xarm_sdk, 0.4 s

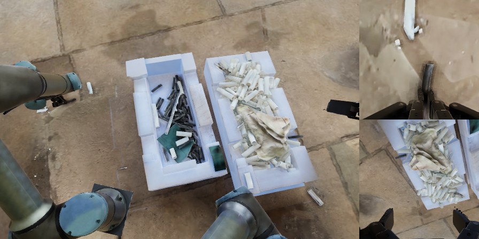R 374 -339 594, 48 1 -88, 1 100 2, 88. L 449 729 16, 0 0 -100, 92 39 0, 8. Camera 107 15 1056, 33 7 -94, 20 -98 0
right.set_servo_cartesian([374.2, -338.6, 594.0, 179.0, 28.8, 179.2])
right.set_gripper_position(850)
left.set_servo_cartesian([448.8, 729.1, 15.7, 179.8, 0.1, 112.8])
left.set_gripper_position(81)

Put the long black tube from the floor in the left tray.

left.set_servo_cartesian([448.6, 728.9, 29.6, 179.8, 0.1, 112.7])
left.set_gripper_position(2)
